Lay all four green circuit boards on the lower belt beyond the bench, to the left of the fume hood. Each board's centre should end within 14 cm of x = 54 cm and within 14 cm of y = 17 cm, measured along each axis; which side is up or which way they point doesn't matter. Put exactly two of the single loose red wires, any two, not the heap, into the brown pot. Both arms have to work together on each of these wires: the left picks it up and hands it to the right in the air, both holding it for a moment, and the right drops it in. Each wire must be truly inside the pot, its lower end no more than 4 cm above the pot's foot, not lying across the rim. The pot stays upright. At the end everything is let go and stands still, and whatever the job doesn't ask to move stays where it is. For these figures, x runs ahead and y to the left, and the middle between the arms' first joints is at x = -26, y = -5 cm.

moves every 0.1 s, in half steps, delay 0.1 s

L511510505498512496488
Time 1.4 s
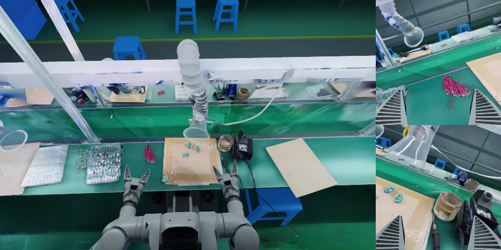C556 R554784373498537593594469514119e535748210 L425784368497537593595529491119e375721227

L523520508495522494488
L531536507491534491470e508484483
L539544508489546489476e507496487
L529542505491546487465
L528540503491548487477
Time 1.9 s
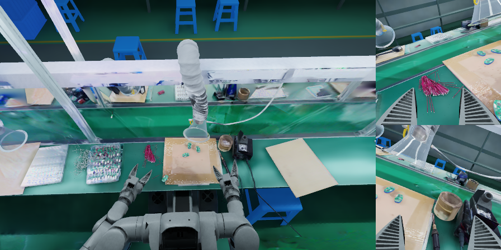C556 R554784373498537593594469514119e535748210 L435793369532542585588519457067e375720227

L530552473491550487464e487526527
L529564447491552487476e494538523
L517558464491548489489
L511544491493546491500
L511528507495536492500
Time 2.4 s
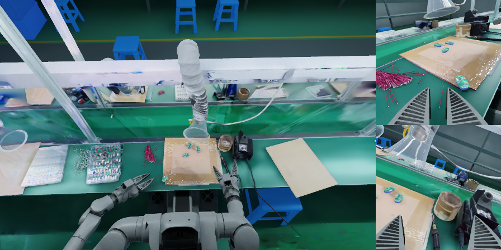C556 R554784373498537593594469514119e535748210 L443808360570543557562503421028e370725238

L505520516497524494500
L503508514500512498500
L497498512
L498496504
hold
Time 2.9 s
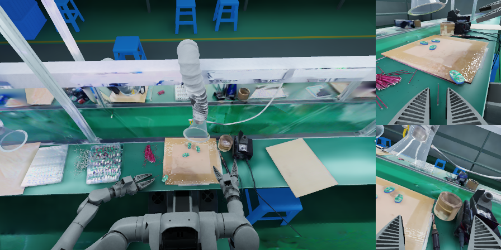C556 R554784373498537593594469514119e535748210 L444811361577543548553501415028e366728250

hold
hold
L500502502502500500482
L502506502502500500482
L502510500500500500492
L502510502
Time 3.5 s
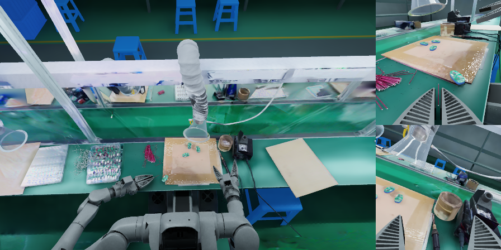C556 R554784373498537593594469514119e535748210 L444811362577542548553501415009e366728250

L502512500
L500512500
L498510500
L500510500
L500510498
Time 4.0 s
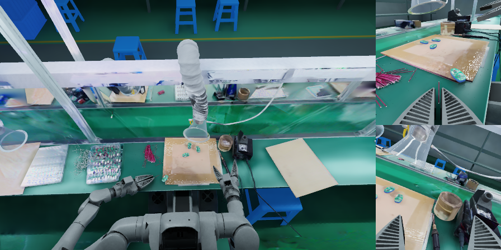C556 R554784373498537593594469514119e535748210 L444813362577542548553501415009e366729251

L500508500
L500506500
L500504500
L500504498
L500504498
L502504498
L500504498
L500504498
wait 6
L500504498
L500506498
L500504498
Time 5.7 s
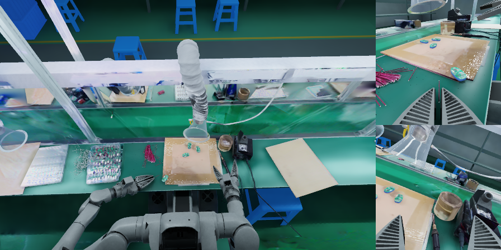C556 R554784373498537593594469514119e535748210 L444813362577541549553502415009e366730252

L500504498
L500506498
L500504498
L500504498
L500504498
L500506498
L500506498
L500504498
L498504498
L498506498
L500504498
L500504498
L498506498498500500490
L498506498498500500490
L494504503
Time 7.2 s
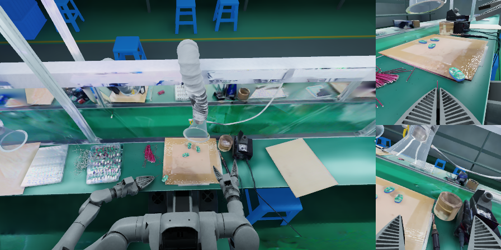C556 R554784373498537593594469514119e535748210 L445814361578541548552501415000e366730252

L494504503
L494504503
L494504503
L494492503
L494480503
L500472500
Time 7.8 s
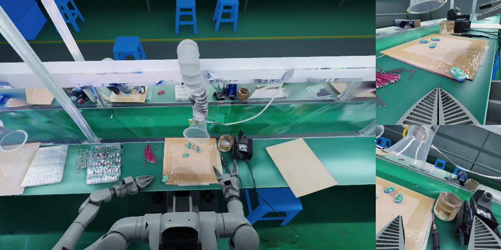C556 R554784373498537593594469514119e535748210 L444812362577542548553502415000e366729251

L502472496
L502472496
L502472496
L504470496
L504482496
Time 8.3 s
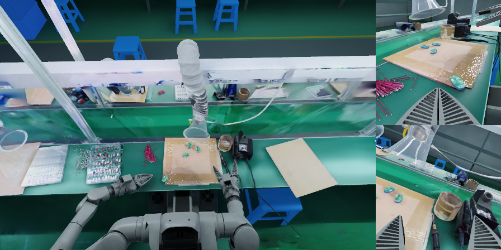C556 R554784373498537593594469514119e535748210 L444805362577542548553502415000e366726249

L502494496
hold
hold
hold
hold
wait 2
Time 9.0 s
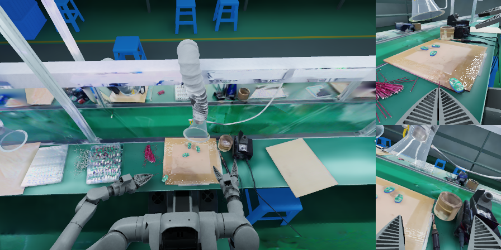C556 R554784373498537593594469514119e535749210 L444804362577542548553501415000e366726248

R496504502497500512489 L516496504500500496500
R492506503496500522489 L533492507497500490500
R489506507494502539470 L556488515497500484500
R481510510491502549476 L570484521496498480500
R473508511489502553464e489564557 L583480526496498476500
R467508511489500555477e496564559 L587478528496500476500
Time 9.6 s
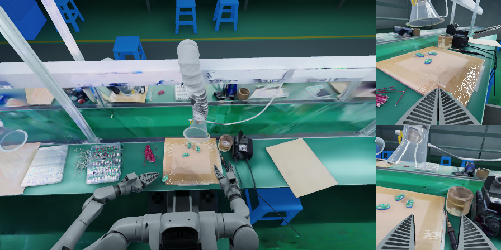C556 R549787373486541590599500515073e530757218 L456803363581534547553490416000e366730253

R459510508489500555466 L587476532498500476500
R452508507491502555479 L586474534498500476500
R446508505489502555490e475534555 L584472536498498474500
R442510503489500557500e482528548 L584474538498496474500
R436514500489500555500 L584476538498496474500
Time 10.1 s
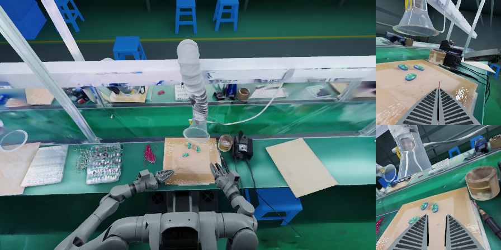C556 R535790374464536586584553513030e524768232 L482800368587516546549470418000e370745264

R430512501487502555500 L584476538498496474500
R421508497489500555500 L576480537498498476500
R421508497489500553500e491490491 L569484532498498480500
R441514494490500539500 L551488525501498486500
R461516494492502525500 L534492519499498490500
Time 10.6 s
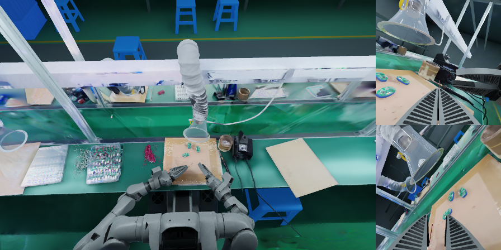C556 R516792373449524583552585506030e518769237 L501796374588500547543458420000e379762269

R480506498497502512500 L515496511
R496504498 L507498505
L502502502
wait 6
R488502519500500500496
R476506538
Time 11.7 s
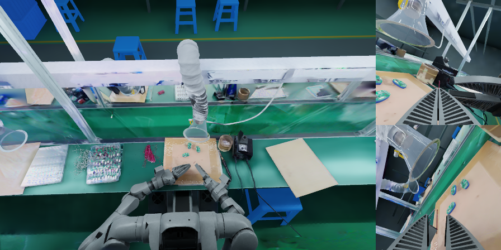C556 R512793374449523583547588505030e517768237 L503796375588499548542457420000e382765270

R474506547500500500493e514520519
R476504546e521522512
R486504525502500498476
R497500508502500500478
R500502502500500500495
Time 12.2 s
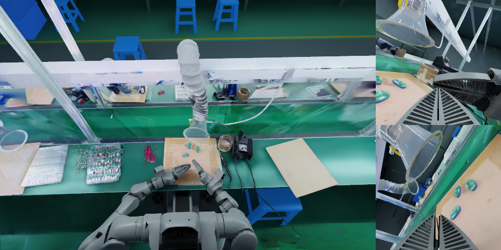C556 R508794382449523583547588505002e518771240 L503796375588498548543457420000e382765270

hold
hold
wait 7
L500500500500500500526
L500500500500500500526
L500500500500500500519
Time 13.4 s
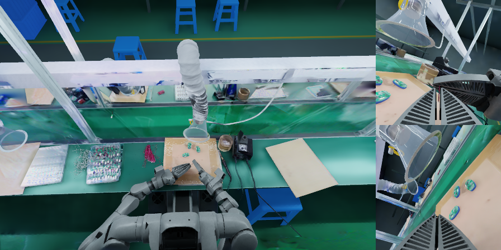C556 R507794382449522583546589505000e518771240 L503796375588499548543457420022e382765270

R504504500
R504504500
R502504500
R502504500
R519496512501502488500 L473502489503502508500
R536486525502504476500 L446502477505504516500
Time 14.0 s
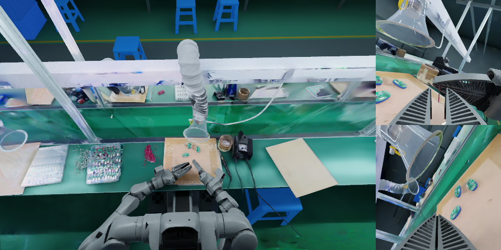C556 R509794383450524583549587504001e520773242 L501796375588500548543459420024e380762270

R565472546503504468500 L408510487508506525500
R584466560503506464500e559560575 L386516501509506529500
R587456574506506461500e575564589 L375518514509506533500
R594466576506504457500 L373522520507508533500
R592464578506504457500 L372522522507508531500
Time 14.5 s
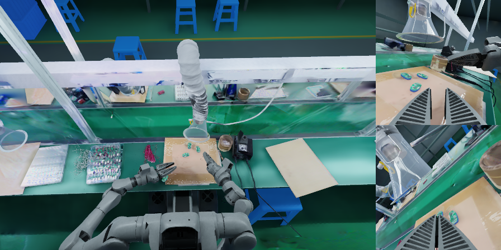C556 R530789397465537586575567501001e531782257 L473798377588519544547478414024e369745269

R592466580506504457500 L370522522507506527500
R594472582505506451500e602522583 L381530521509506529505
R600478583505510445500e618512561 L394538524509506531505
R594480580505508447500 L444542521509504527500
R594482578505508449500 L488540521510504525500
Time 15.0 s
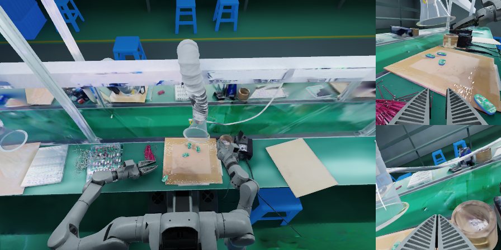C556 R554785416489545588596529497000e551788278 L446808383583539541546496411028e365734273

R570484560504506461500 L507522509505504514500
R548488542504504474500e580486517 L505496508e504514496
R524492522503502486500e557488503 L502496504e503516490
R513498507501500494500 L502494504
L502494502
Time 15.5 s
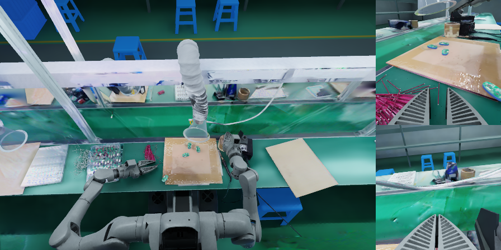C556 R565782425501544590599509495001e566786283 L447811384581543541545500411028e365735274

L502496502
L500496502
hold
hold
hold
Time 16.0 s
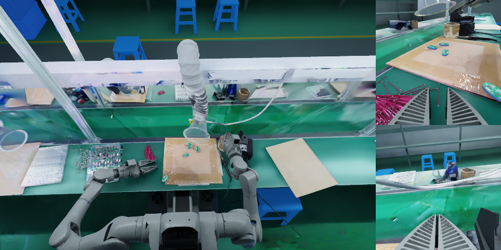C556 R565783425501544590599509495001e566786283 L447810384581543541545501410028e365735274

hold
R500504500 L502506500502500500482
R500510502 L502514500500500500482
R498518500 L502516500500500500492
R498522498e526494479 L498510502
R498524498e530492477 L500510500
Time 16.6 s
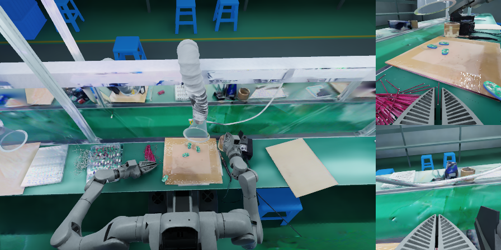C556 R565785426501544590599509495001e567785281 L447812384581542541545501410009e366737274

R500526498 L500510498
R498526498 L500508498
R498526498 L500508498
R498522498 L500508498500500500490
R498520498 L500504498500500500490
